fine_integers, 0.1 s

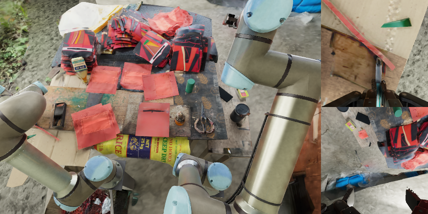R 423 -273 660, 72 -26 -64, 33 94 -1, 87. L 311 830 22, 0 0 -100, -34 94 0, 9. Camera -118 -14 1054, 48 3 -88, 6 -100 0
42345,-27296,66043,3769,22451,-1859,8685,31121,82984,2216,5362,-30911,31,860

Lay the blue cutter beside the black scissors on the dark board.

42357,-27285,66056,3783,22442,-1880,8760,31195,82999,4687,5346,-30927,15,15
